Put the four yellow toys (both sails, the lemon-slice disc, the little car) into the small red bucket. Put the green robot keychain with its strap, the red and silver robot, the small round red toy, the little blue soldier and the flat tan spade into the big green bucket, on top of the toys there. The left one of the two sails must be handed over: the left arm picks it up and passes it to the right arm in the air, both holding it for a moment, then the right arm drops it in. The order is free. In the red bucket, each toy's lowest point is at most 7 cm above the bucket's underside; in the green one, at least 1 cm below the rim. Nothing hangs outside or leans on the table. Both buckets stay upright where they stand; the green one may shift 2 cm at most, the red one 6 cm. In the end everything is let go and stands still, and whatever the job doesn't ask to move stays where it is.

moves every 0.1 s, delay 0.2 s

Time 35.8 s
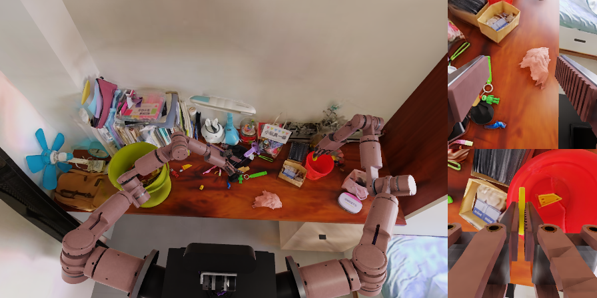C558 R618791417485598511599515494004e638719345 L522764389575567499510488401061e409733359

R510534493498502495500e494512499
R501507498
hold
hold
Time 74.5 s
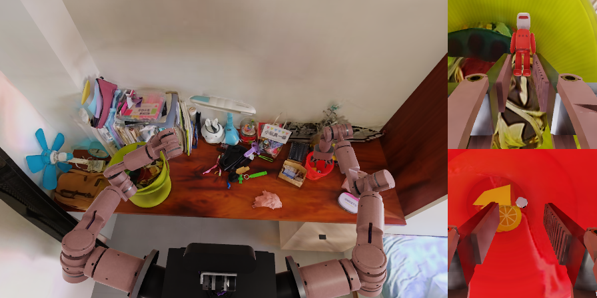C558 R630810416523597507594480473042e627725348 L404772403449585512505489599020e397726362

L492528469481486486500e481495499
L498520473485486487500e483495499
L501513480489489490500e488495499
L501507489494493494500e493497499
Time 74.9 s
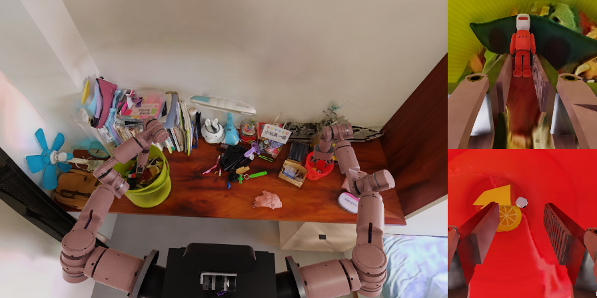C558 R630810416523597507594480473042e627725348 L399786390466591475487522597020e389724362

L500502496498497498500e498499500
hold
hold
hold
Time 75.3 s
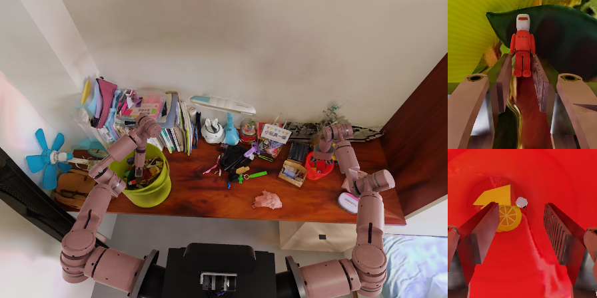C558 R630810416523597507594480473042e627725348 L399789386475590465480531593020e386723362

hold
L500500500500500500516
L500500500500500500517
L500500500500500500512
hold
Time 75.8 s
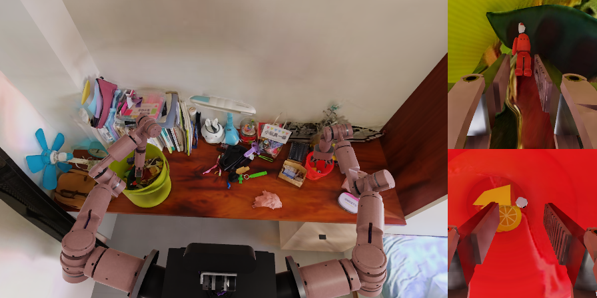C558 R630810416523597507594480473042e627725348 L399789386475590465480531593028e386723362

hold
hold
hold
R499483499499504497500e491490504
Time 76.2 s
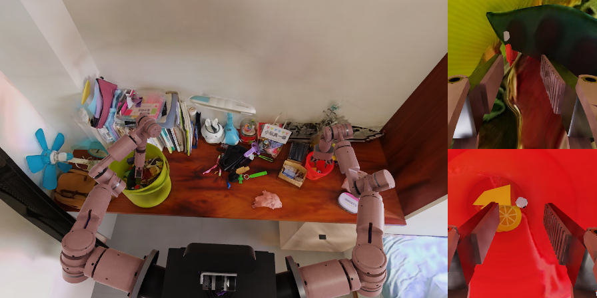C558 R630810416523597507594480473042e627725348 L399789386475590465480531593035e386723362

R497444494497512491500e472468511
R492412487497518487500e459451513
R489423486499516490500e467457507
R493465494501507496500e487480502
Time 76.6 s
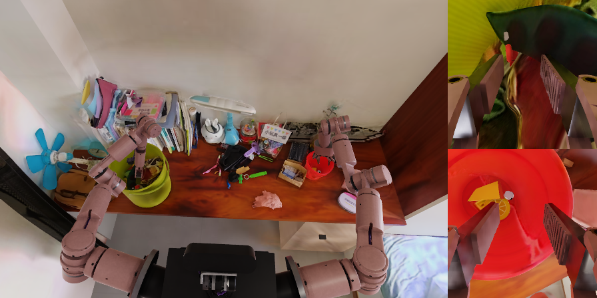C558 R630795413532595500588470463042e621718350 L399789386475590465480531593035e386723362

R498493499
hold
hold
hold
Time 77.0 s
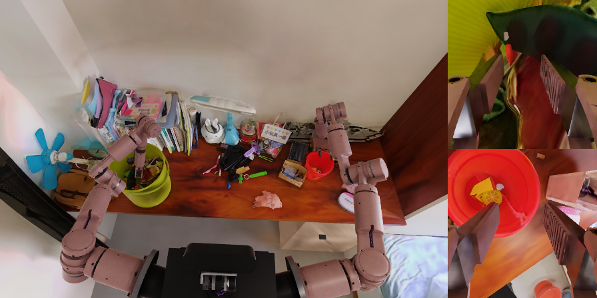C558 R627780411538593496582465454042e613709352 L399789386475590465480531593035e386723362

R490506504501498500500e494503500
R461521513505494499500e481515500
R420539518509488501500e466529498
R380555511512483505500e456540493
R351561493512482511500e450546486
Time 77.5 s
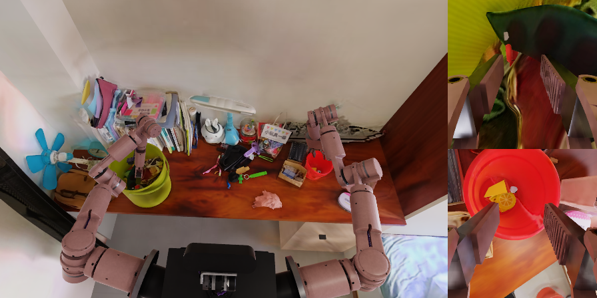C558 R616786415538592504584467457042e608713352 L399789386475590465480531593035e386723362

R337557470509482517500e448545479
R404532475504489511500e470525486
R413523465502491511500e475521485
R397521456503492515500e471523481
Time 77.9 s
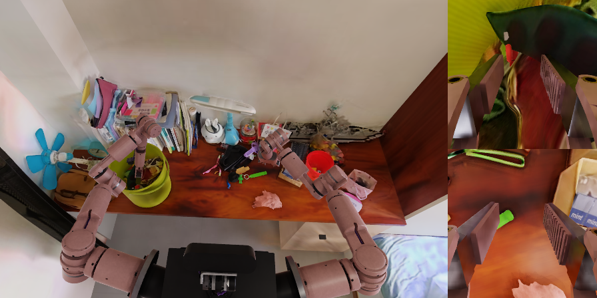C558 R559808414520594527596487474042e589730348 L399789386475590465480531593035e386723362

R419515459501493512500e478518484
R470505482500497505500e493507494
R495501496
hold
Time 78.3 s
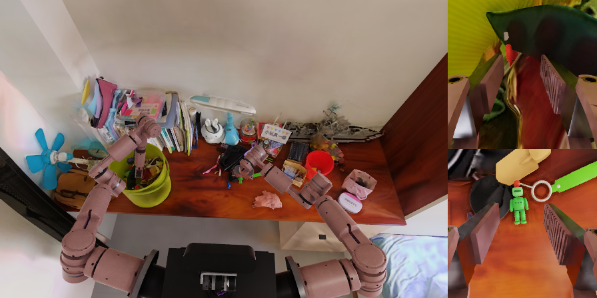C558 R525815402501595531598504483042e580737342 L399789386475590465480531593035e386723362

hold
hold
R499513499499496501500e502506498
R498537496498491502500e508518495
R499542494498491502500e509520494
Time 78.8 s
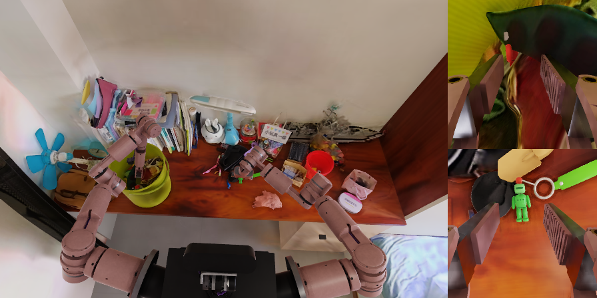C558 R525816402500595531599505485042e580738342 L399789386475590465480531593035e386723362

R501523495498496501500e505510497
R501505498
hold
hold
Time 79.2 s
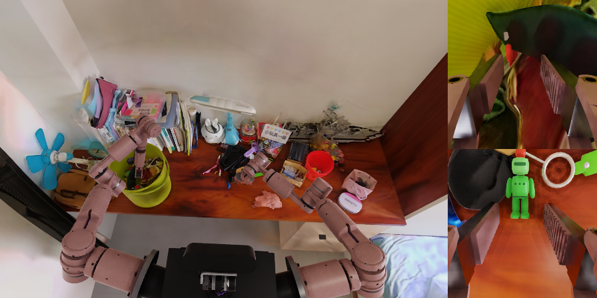C558 R525829399495596528600507494042e583744340 L399789386475590465480531593035e386723362

hold
R500500501500499500460
R500500502500500500460
R500500503500500500469
R500500502500500500481
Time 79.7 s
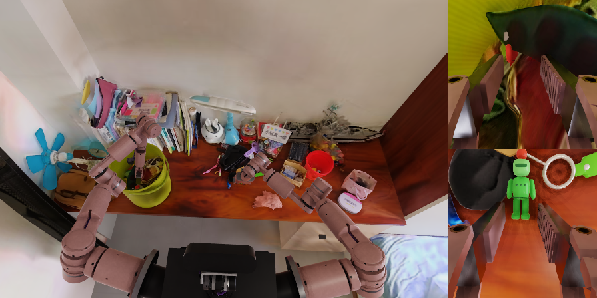C558 R525828400495596528600507494025e583743340 L399789386475590465480531593035e386723362

R500500501500500500481
R500500500500500500481
hold
hold
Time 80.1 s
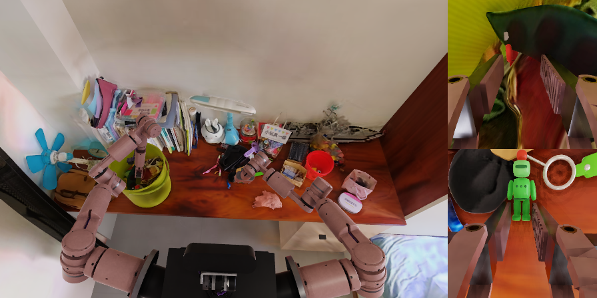C558 R525828401495596528600507494020e583743340 L399789386475590465480531593035e386723362

R496495505502497501490e503499502
R484478514507490504490e508494506
R468457522513480506490e515488511
R456440522518472508490e520480515
R450429511521465508490e525475518
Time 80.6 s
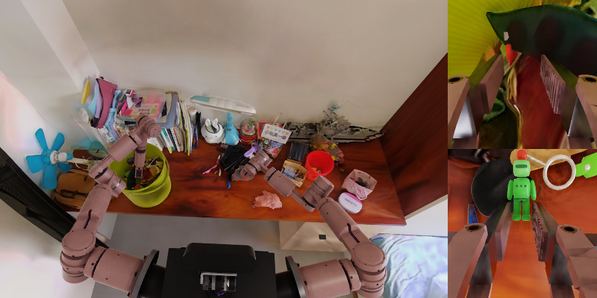C558 R519822405488593534599511505020e585741342 L399789386475590465480531593035e386723362

R451426492522461506490e529470518
R457432469521459504490e531466516
R468444450519459503490e533465513
R482459439515462501490e533466510
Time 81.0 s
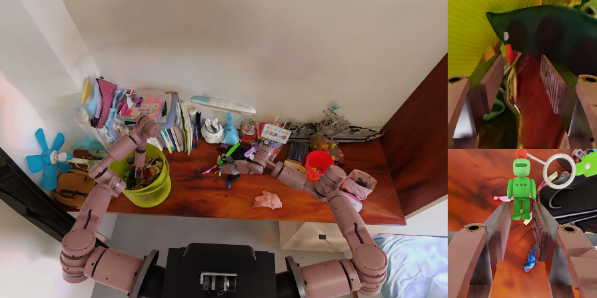C558 R497792406456578546580510559020e596730348 L399789386475590465480531593035e386723362

R496473435512467500490e530468506
R504483440509473500490e526472503
R508491452506480499490e519479501
R507496472503489499490e511488500
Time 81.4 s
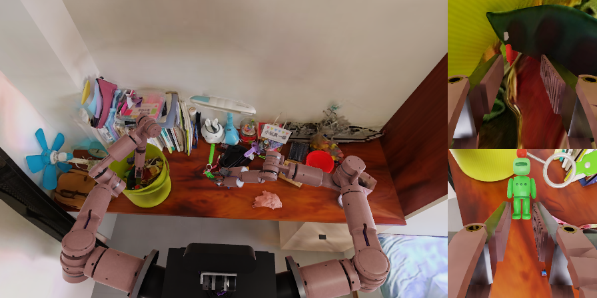C558 R489776380434568531537494593020e608717352 L399789386475590465480531593035e386723362

R504499490501496499490e504495500
hold
hold
hold
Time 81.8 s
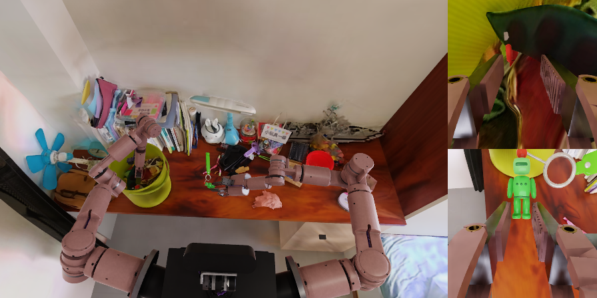C558 R490774370430568523523490597020e613712352 L399789386475590465480531593035e386723362

hold
L505495500500503496500e499499500
L516482501501509488500e495500498
L524468502504515480500e491502497
L523460504508518477500e488503496
L515462504509517480500e489503496
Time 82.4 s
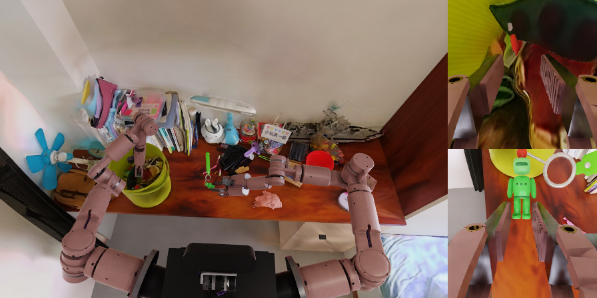C558 R490774370430568523523490597020e613712352 L404784386484593467493532594035e384723362

L507474502507511487500e493502497
L502489501503504495500e497501499
hold
hold
